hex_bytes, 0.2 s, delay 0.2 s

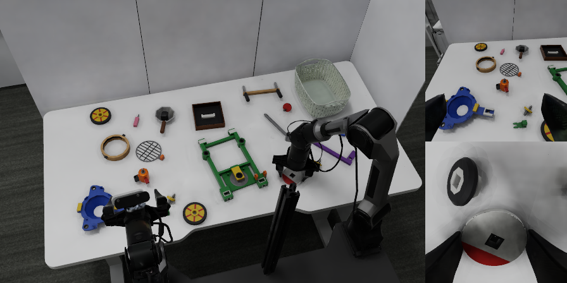R 260 1217 742, 1 100 1, 97 -1 -24, 66. L -193 966 521, -23 45 86, 97 6 23, 100. Camera 1231, 0 81 58, 100 0 0

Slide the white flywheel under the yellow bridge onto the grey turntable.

8037FE780800800800C07800800800800800800000
